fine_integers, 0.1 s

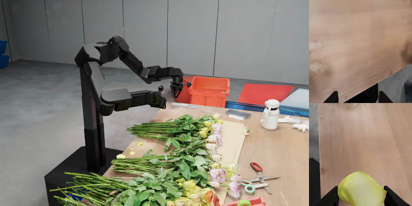R 413 -20 104, 14 73 -67, 99 -17 2, 46. L 440 210 107, 2 -54 -84, -10 -84 54, 41. Camera 973 -1739 788, -31 89 -34, 94 33 0
41294,-2021,10377,-18849,-16060,-8591,4609,43974,20953,10709,25682,-1171,660,4060

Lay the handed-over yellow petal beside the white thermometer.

40940,3322,10058,-18279,-15350,-9190,4408,42900,14597,12611,23951,-1834,-184,3257
